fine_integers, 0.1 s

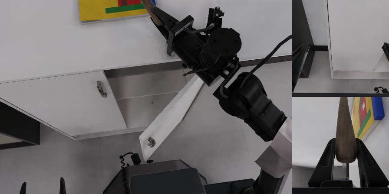R 445 -35 56, 84 54 -1, 0 -1 -100, 28. L 128 334 -257, 99 0 -15, 1 -100 5, 106. Camera 105 30 544, 30 -4 -95, -13 -99 0
44505,-3547,5631,-14414,7785,-7847,2753,12766,33401,-25704,23553,638,20297,10600

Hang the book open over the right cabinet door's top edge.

44504,-3545,5611,-14416,7767,-7861,0,12810,33393,-25471,23511,676,20281,10160
